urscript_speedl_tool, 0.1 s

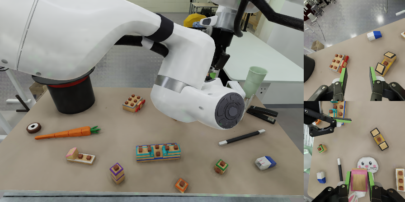R 234 331 590, -18 94 -30, -19 26 95, 31. L 94 375 520, -15 50 85, 94 34 -3, 44. Camera 562, 1 62 78, 100 -1 0

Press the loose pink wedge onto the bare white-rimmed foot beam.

speedl(in_tool([-0.088, 0.098, 0.014, -0.17, -0.15, -0.14]), a=5) # right
rq_move(255) # right
speedl(in_tool([0.000, 0.000, 0.000, 0.00, 0.00, 0.00]), a=5) # left
rq_move(121) # left
